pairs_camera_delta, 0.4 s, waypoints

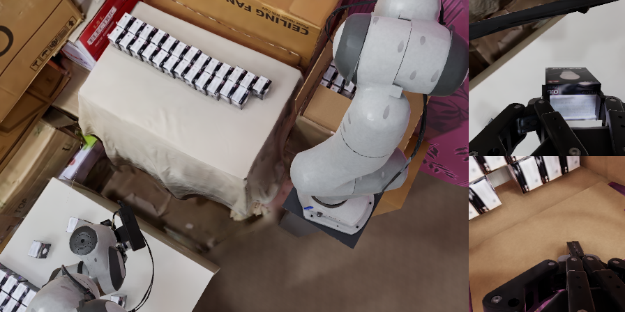R 456 -368 1380, 3 -33 94, -65 -72 -23, 0. L -351 269 1424, 2 20 98, 39 90 -19, 44. Camera 1362, 0 -21 -98

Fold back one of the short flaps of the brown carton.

R: position x=-21 y=+28 z=+14 rotation rx=-7.3 ry=-5.8 rz=-8.1 | L: position x=+11 y=-28 z=-27 rotation rx=-0.4 ry=+0.4 rz=+1.4 grip=-1
